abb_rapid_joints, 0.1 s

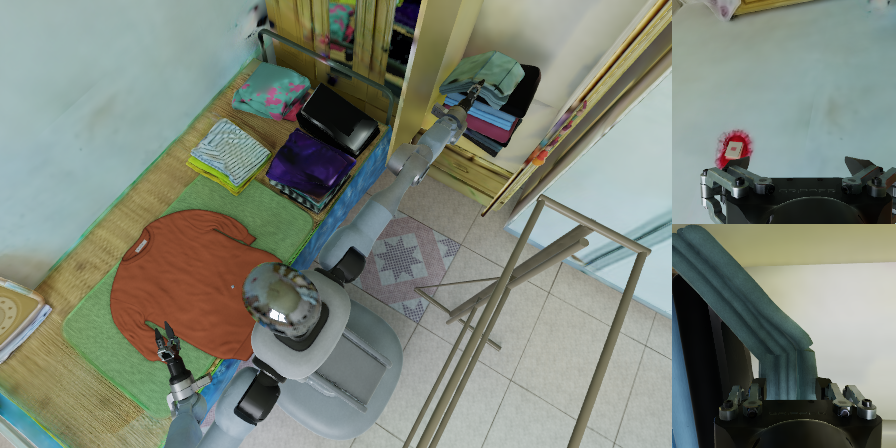R joints -32 -9 -83 38 88 -3 26, -52 -1161 377, -8 -99 -8, -2 -8 100, 48. L joints 46 -11 39 -106 33 4 -70, 414 232 305, 75 -54 38, 31 -22 -93, 102. Camera -170 87 1613, 21 -32 -92, -84 -54 0
T_ROB_R: MoveAbsJ [-32.0,-9.0,-82.6,38.0,87.5,-2.7,25.7], vmax, fine, tool0;
T_ROB_R: g_MoveTo 48.4;
T_ROB_L: MoveAbsJ [46.5,-11.1,38.9,-106.4,33.3,3.8,-70.0], vmax, fine, tool0;
T_ROB_L: g_MoveTo 102.2;

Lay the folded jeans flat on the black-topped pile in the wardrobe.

T_ROB_R: MoveAbsJ [-32.4,-5.2,-92.2,34.5,96.6,1.6,25.4], vmax, fine, tool0;
T_ROB_R: g_MoveTo 6.9;
T_ROB_L: g_MoveTo 103.4;
